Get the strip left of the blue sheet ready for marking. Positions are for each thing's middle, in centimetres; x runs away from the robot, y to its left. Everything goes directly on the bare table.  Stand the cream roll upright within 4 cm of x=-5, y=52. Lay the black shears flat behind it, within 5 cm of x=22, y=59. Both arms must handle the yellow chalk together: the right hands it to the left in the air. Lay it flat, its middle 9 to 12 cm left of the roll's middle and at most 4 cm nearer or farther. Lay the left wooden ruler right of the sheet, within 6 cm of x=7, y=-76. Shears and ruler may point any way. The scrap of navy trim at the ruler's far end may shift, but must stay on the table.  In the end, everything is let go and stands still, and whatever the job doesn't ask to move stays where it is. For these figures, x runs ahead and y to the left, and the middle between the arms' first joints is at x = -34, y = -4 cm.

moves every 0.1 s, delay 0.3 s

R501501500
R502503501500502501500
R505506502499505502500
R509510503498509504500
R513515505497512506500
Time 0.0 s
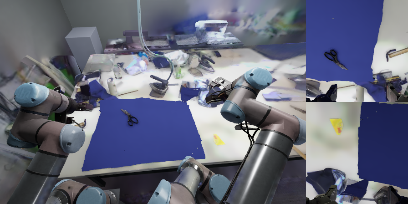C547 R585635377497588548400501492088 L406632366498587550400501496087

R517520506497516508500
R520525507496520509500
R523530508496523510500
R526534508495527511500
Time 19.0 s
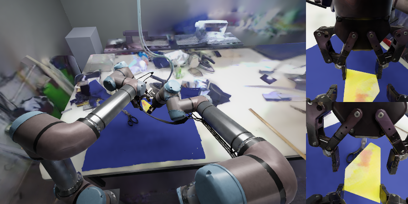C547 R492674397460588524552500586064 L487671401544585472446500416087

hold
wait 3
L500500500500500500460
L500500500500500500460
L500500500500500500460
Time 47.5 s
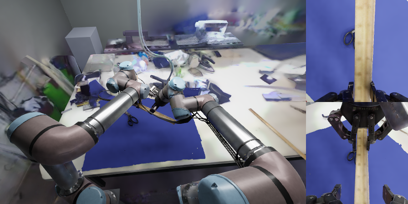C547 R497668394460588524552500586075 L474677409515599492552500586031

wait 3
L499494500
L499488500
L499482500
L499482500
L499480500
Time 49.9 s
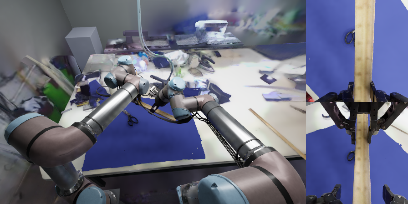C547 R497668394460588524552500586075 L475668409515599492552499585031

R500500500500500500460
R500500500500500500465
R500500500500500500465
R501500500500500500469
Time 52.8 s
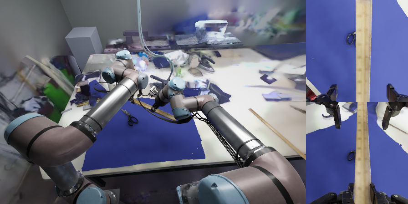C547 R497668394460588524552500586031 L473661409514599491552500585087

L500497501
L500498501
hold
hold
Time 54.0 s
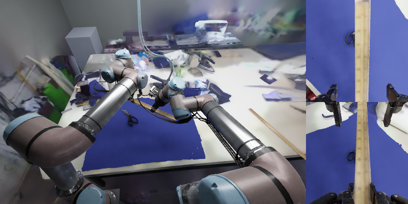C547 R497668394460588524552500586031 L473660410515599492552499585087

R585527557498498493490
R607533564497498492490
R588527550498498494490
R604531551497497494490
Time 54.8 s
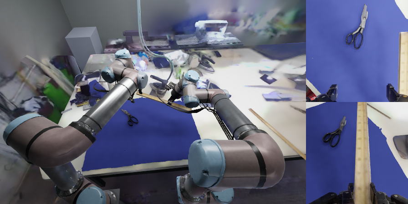C547 R529678416467592522549497587031 L473660410515599492552499585087

R617534521497497498490
R638540514496496499490
R603530507497497499490
R625537500497497500490
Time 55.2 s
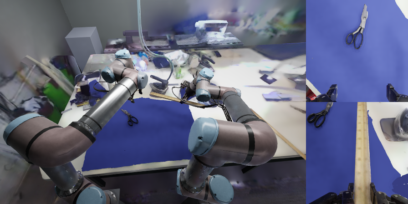C547 R557686427470594518547498588031 L473660409515599492552499585087

R646544489497496501490
R621537488498497502490
R638543475498496503490
R601532478499497503490
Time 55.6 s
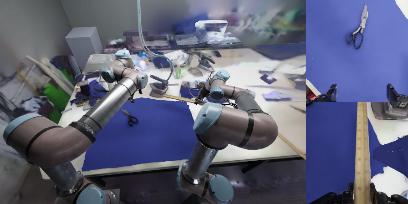C547 R586695430471594515545500590031 L473660409515599492552499585087

R617538466499497504490
R629543452500496505490
R606535458500497504490
R614540446502497505490
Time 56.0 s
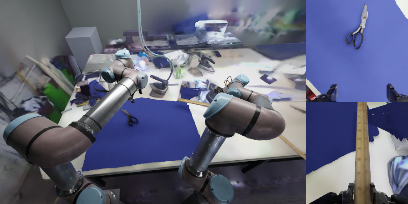C547 R617704427469594513542502591031 L473660409515599492552499585087

R615542436503497506490
R590534447502497505490
R591535438503497506490
R586535434504498506490
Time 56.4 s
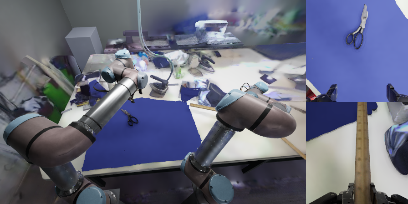C547 R645713418465593512539503592031 L473660409515599492552499585087

R583536430505498506490
R576534431505498505490
R562529439504498504490
R545522454503499503490
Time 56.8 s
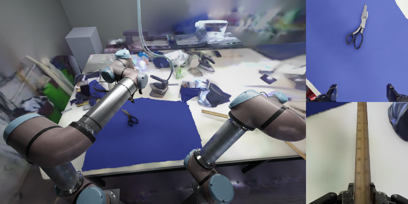C547 R668721404460591513537503593031 L473660409515599492552499585087

R528515469502499502490
R516509482
R508505490
R504503495
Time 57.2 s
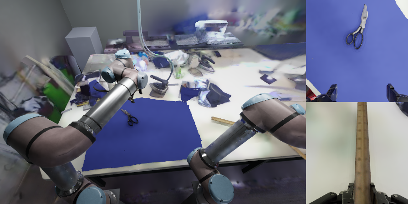C547 R685728390457589516536501593031 L473660409515599492552499585087

R502502498
R501502499
hold
hold
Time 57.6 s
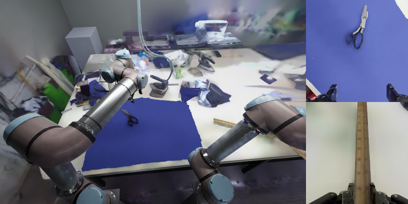C547 R688730387456589516536500593031 L473660409515599492552499585087

hold
R499501500
R499502500
R499503500
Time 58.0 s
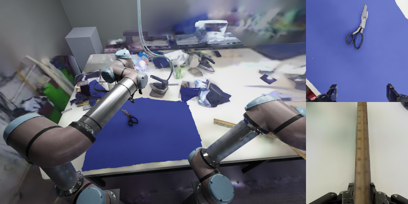C547 R688730387456588516535500594031 L473660410515599492552499585087

R499504500
R499505500
R499505500
R499505500
R499505500
R499505500
R499505500
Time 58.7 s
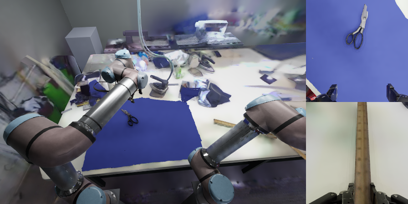C547 R688731387456588516535500594031 L473660410515599492552499585087

R499505500
R499505500
R499505500
R499504500
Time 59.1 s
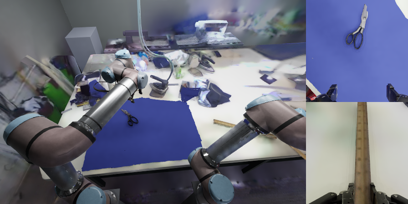C547 R688732387456588516535500594031 L473660410515599492552499585087

R499503500
R499502500
hold
hold
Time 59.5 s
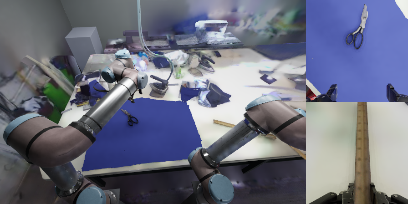C547 R688733387456588516535500594031 L473660410515599492552499585087

hold
R500500500500500500539
R500499500500500500539
R500493500500500500539
R500487500500500500539
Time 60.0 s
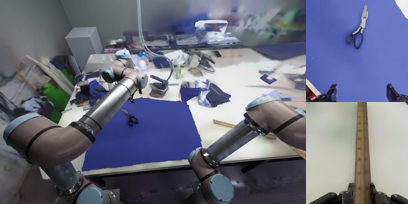C547 R688734387456588516535500594031 L473660410515599492552499585087

R500481500500500500535
R501475500500500500518
R502477501
R502477501
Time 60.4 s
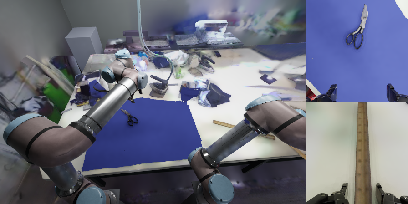C547 R687733387456588516535501594060 L473660410515599492552499585087

R502476501
R502475501
R501474500
R501479500
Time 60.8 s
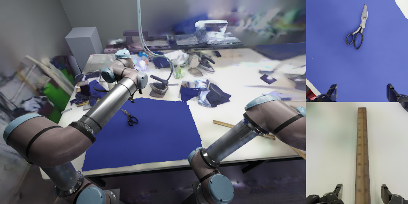C547 R687729387455588516535501594070 L473660410515599492552499585087

R501485500
R501490500
R502493500
R502496500
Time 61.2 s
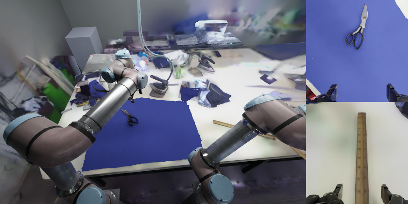C547 R687724387455588516535501594070 L473660410515599492552499585087

R501498500
R501499500
hold
hold
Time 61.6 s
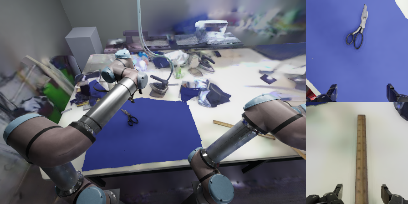C547 R688721387456588516535501594070 L473660410515599492552499585087

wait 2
L500500502500499500500
L499500508500496501500
L497501517500491501500
L494502528501485501500
L491503540501479502500
L487504552502473502500
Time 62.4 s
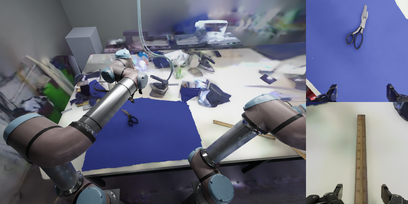C547 R688721387456588516535501594070 L473660410515599492551499586087

L483505563503467502500
L478507573503462501500
L472509581504457501500
L466511588504453500500
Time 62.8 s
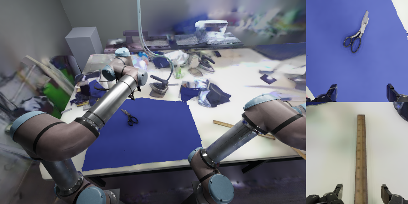C547 R688721387456588516535501594070 L471660418515599495537499593087

L460513593504449500500
L453516597504446499500
L447518599505444498500
L440521599505442497500
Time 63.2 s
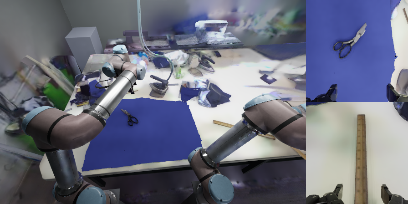C547 R688721387456588516535501594070 L464662437514599503504497600087

L434523597506441497500
L429526594506441496500
L425527590506442495500
L422529585507443494500
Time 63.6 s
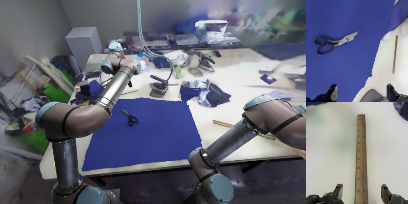C547 R688721387456588516535501594070 L452666460511599513459493591087

L421529579507445493500
L420529572507447493500
L422529564507450493500
L425528556507454493500
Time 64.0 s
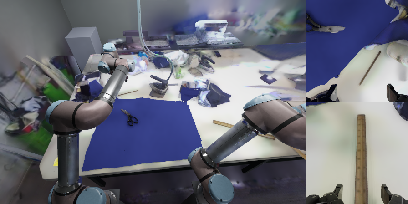C547 R688721387456588516535501594070 L434672481506597522421491561087

L430527548507459493500
L437524540506464494500
L445521533506469494500
L455517525505475495500
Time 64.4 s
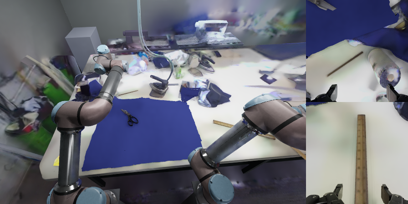C547 R688721387456588516535501594070 L415678496501596530403494522087

L467513518503482497500
L478509511502489498500
L487506507501494499500
L493504504501497499500
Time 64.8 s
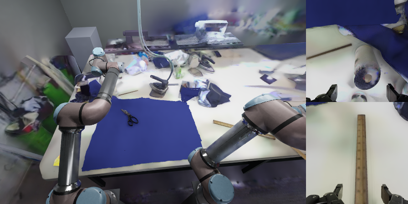C547 R688721387456588516535501594070 L401683504497594534400498495087

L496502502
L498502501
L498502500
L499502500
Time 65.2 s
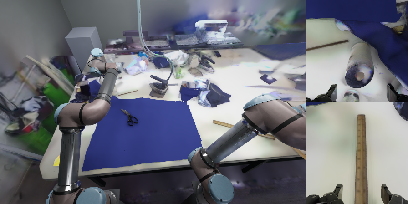C547 R688721387456588516535501594070 L397685506495594535401499488087

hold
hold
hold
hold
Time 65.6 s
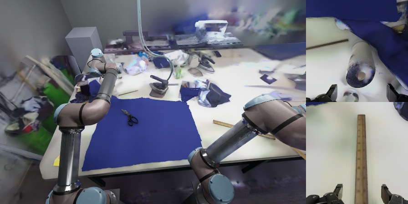C547 R688721387456588516535501594070 L396685506496593536401500488087

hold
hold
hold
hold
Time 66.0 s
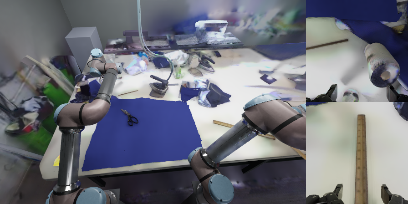C547 R688721387456588516535501594070 L396685506496593536401500488087

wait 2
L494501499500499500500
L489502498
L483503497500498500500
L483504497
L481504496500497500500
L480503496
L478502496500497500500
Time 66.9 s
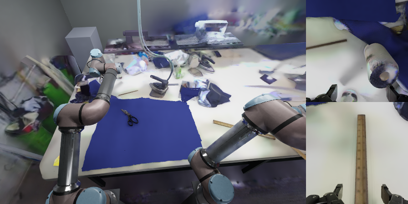C547 R688721387456588516535501594070 L395686506495593535401500487087

L476503495500497500500
L476503495500497500500
L475503495500497500500
L480502496
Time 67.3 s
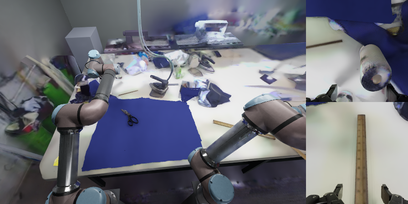C547 R688721387456588516535501594070 L390687505495594535401500485087

L485506497
L491509498
L494512499
L496513499
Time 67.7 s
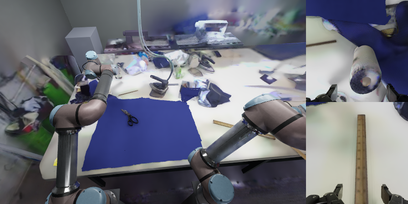C547 R688721387456588516535501594070 L385689504494594534401500483087

L497513499
L498513499
L498512499
L498511499
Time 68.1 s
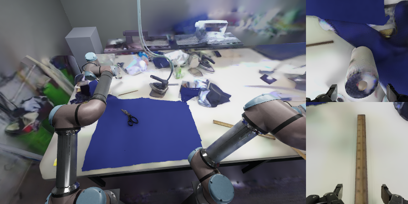C547 R688721387456588516535501594070 L383692504494594534402500482087

L498510499
L498510499
L499509499
L499507499
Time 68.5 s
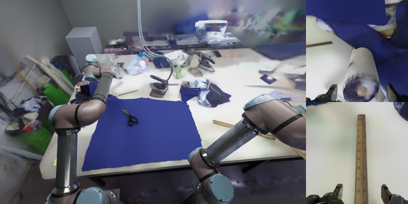C547 R688721387456588516535501594070 L383695503494594534402500482087

L499506499
L499506500
L499506500
L499506500
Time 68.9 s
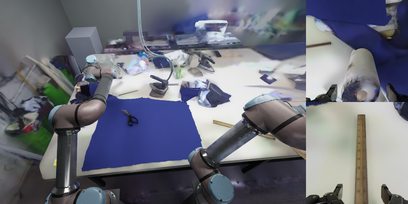C547 R688721387456588516535501594070 L383697503494594535402500482087

L499507499
L499506499
L499506499
L500506499
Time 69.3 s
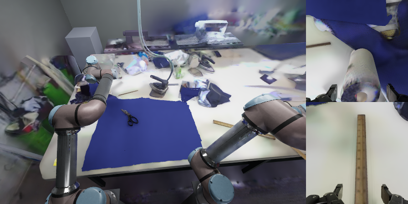C547 R688721387456588516535501594070 L382698503494594535402500482087

L500506500
L500506500
L500506500
L500506499
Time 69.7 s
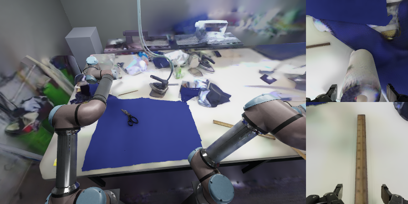C547 R688721387456588516535501594070 L382699503494594535402500482087

L500506499
L500506499
L500505499
L500504500
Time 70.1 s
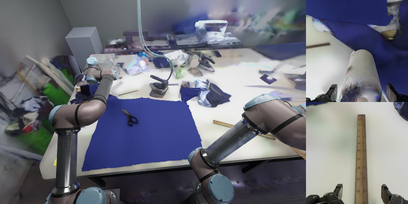C547 R688721387456588516535501594070 L382700503494594535402500482087

L500503500
L500502500
hold
hold
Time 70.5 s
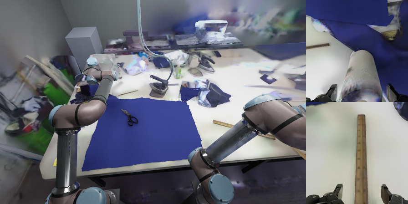C547 R688721387456588516535501594070 L382701503494594535402500482087

hold
L500501500500499500460
L500501500500499500460
L500501499500499500460
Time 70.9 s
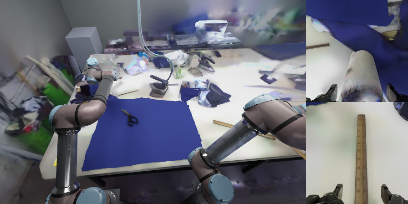C547 R688721387456588516535501594070 L382701503494594535402500482087

L500501499
L500500499500500501460
L500501499499500500460
L500501499499500500460
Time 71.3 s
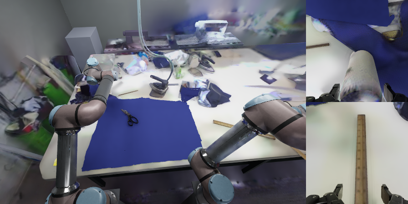C547 R688721387456588516535501594070 L382701503493593535402500482077

L501501499499500500460
hold
hold
hold
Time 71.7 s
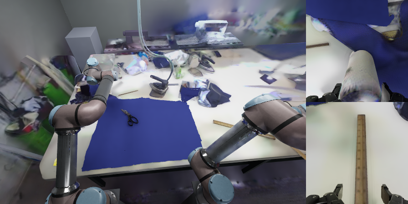C547 R688721387456588516535501594070 L382701503493593535402500481073

hold
L501494500
L501488500
L501483500
L500483501
L500479501
L500477501
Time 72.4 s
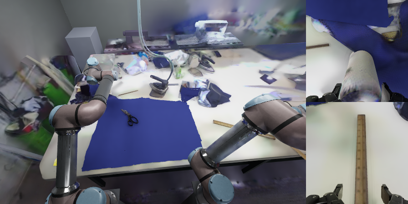C547 R688721387456588516535501594070 L382701503493594534402500481073

L500474501
L500471501
L500469501
L500472501
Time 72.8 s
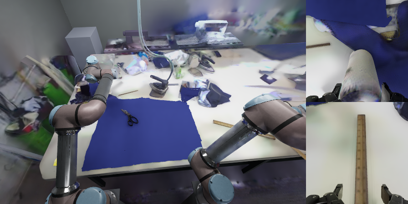C547 R688721387456588516535501594070 L382697503493594533402499481073

L500472500
L500471500
L500473500
L500478500
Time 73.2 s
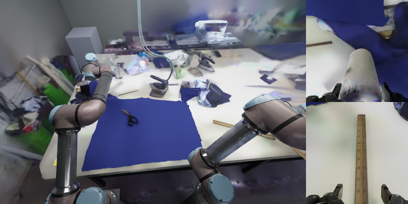C547 R688721387456588516535501594070 L382692503493594533402499481073

L500483500
L500488500
L500491501
L500492501
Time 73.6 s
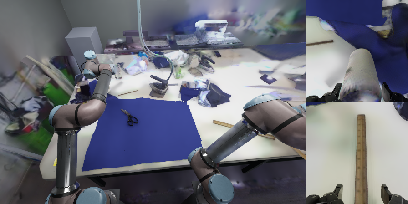C547 R688721387456588516535501594070 L382688503493594533402499481073

L500493501
L500495500
L500497500
hold
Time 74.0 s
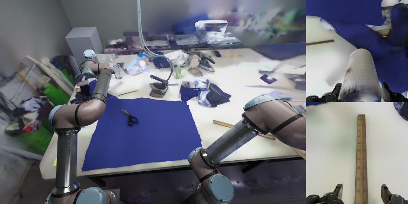C547 R688721387456588516535501594070 L382686503493594534402500481073

hold
hold
L500502500
L500502500
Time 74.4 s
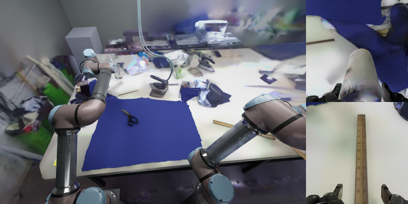C547 R688721387456588516535501594070 L382684503493594534402500481073

L500502500
L500502500
L500502500
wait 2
L499500498
L496497494
L492491487500498500490
L485482477501496500490
L479473466501495500490
L473468454500493500490
L468464441500491500490
